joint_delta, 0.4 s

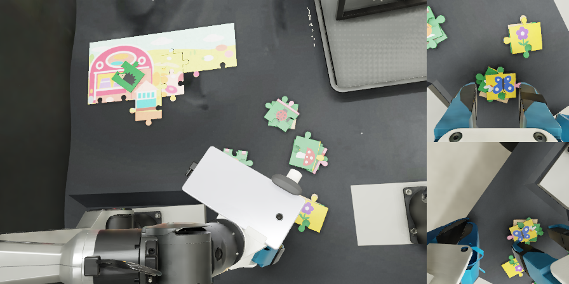R joints 131 85 -53 -11 53 148, -140 -17 35, 4 22 -97, 83 54 15, 0. L joints -92 69 -48 0 64 79, -21 34 45, 4 -21 -98, -60 -79 14, 60. Camera 1 0 703, 23 14 -96, -9 -98 -16

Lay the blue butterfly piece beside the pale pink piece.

R500502501499499500500 L487575466478525488501
